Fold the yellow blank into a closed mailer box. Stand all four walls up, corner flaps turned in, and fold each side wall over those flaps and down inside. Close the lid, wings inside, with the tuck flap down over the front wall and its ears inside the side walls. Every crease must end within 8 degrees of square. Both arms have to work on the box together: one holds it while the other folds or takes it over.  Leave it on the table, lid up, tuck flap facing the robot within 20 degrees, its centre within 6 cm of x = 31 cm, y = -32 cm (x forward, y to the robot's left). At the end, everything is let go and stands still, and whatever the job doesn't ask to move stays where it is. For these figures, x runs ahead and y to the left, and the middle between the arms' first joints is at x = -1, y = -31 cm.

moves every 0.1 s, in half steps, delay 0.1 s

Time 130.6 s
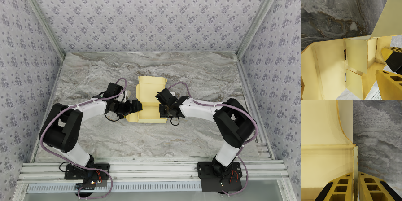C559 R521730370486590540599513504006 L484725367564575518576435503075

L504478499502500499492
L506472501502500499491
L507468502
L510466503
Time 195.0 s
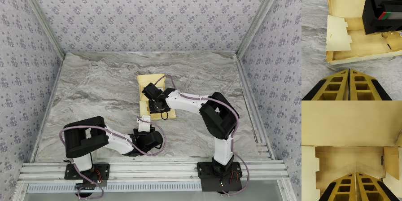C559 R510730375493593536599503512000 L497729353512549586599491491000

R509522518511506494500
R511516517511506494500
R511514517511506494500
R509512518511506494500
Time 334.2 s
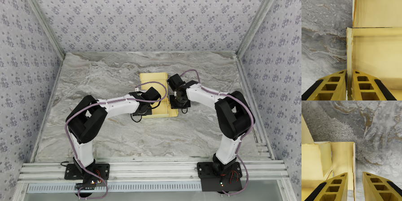C559 R537729378496597524600503504018 L490730373496591541600502506006

R502500499499500498492
R500500500500500500488
R498500501500500500493
hold
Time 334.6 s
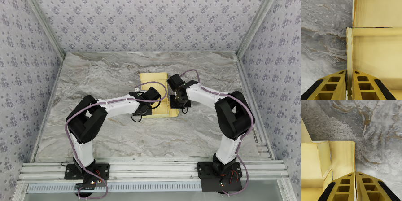C559 R537729377497597523600502504001 L490730373496591541600502505006

hold
hold
R498498501500500497499
R497494502
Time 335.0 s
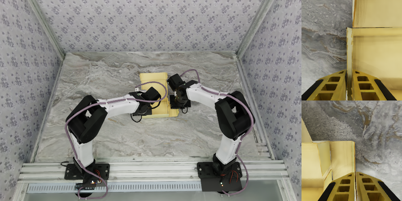C559 R537729377497597523600502504001 L490730373496591541600502505006

R496492501501500492499
R496490501501500489499
R496490501500502487499
R494494499500502484499
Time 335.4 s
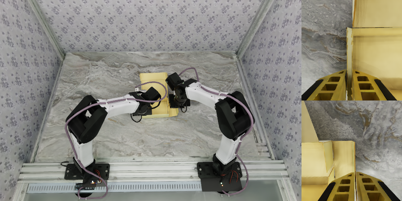C559 R536725377500597523600499505001 L490730373496591541600502506006

R497498500499502483499
R497504500499502480499
R500508500498502478499
R503510500498502478499
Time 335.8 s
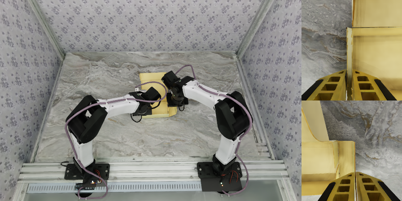C559 R534722377504597524600495505001 L490730373496591542600502505006

R503512500499502480499
R504512502498502481499
R507514502500502484499
R510516503500502487499
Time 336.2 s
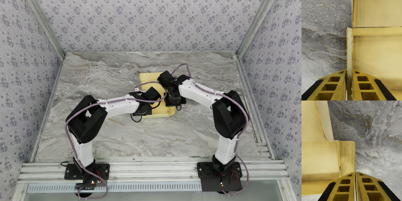C559 R532721377509597525599490505001 L490730373496591542600502506006

R512520503498502488499
R510520503498502488499
R510520503498502491514
R510520503498502491511
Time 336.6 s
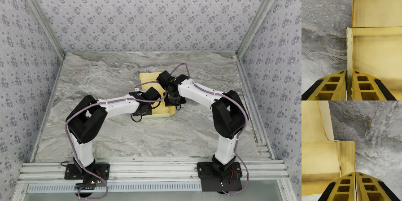C559 R533721377511596525599488504003 L490730373496591542600502506006

R508518501498502494509
R503514498
R500510497
R499506498
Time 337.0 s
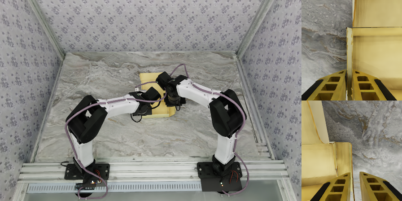C559 R534722378514596525599485503012 L490730373496591542600502506006

R499504498498498501514
R499504498498498501514
R499504498498498501508
R499504498
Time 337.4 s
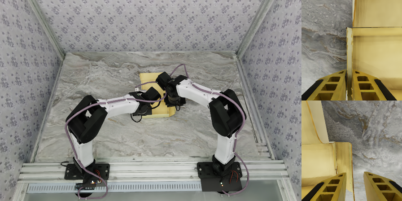C559 R534722378514596525599484503025 L490730373496591542600502506006

R499504498
R498502497
R498506497496498518506
R498510497495498532506
R499512496495498548509
R494496502498500558507
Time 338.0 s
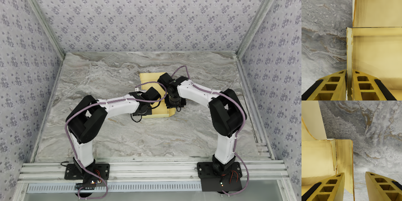C559 R536728376508598518600492503033 L490730373496591542600502506006

R482480509504498566509
R472476512506496569506
R470480511506494569509
R470480511506492569507
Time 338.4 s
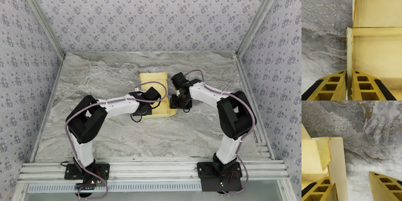C559 R537730375482597515598518499044 L490730373496591542600502506006

R466476512506492569509
R463470511509490569506
R460466511509490569509
R460464511509490569506
